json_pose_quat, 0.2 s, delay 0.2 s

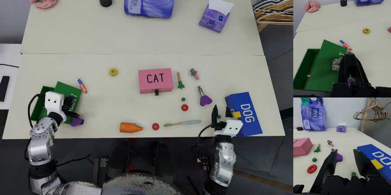R 330 -246 95, 98 5 -18, 5 -100 1, 40. L 259 335 85, 83 0 -56, -1 -100 -1, 0. Camera 146 34 691, 27 2 -96, 19 -98 3
{"right": {"position": [0.330, -0.246, 0.095], "rotation": [0.012, -0.769, -0.021, -0.639], "gripper": 0.040}, "left": {"position": [0.259, 0.335, 0.085], "rotation": [0.002, -0.884, 0.006, -0.468], "gripper": 0.000}}

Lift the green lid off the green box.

{"right": {"rotation": [0.013, -0.769, -0.021, -0.639], "gripper": 0.039}, "left": {"position": [0.257, 0.335, 0.084], "rotation": [0.028, -0.885, 0.020, -0.464], "gripper": 0.012}}
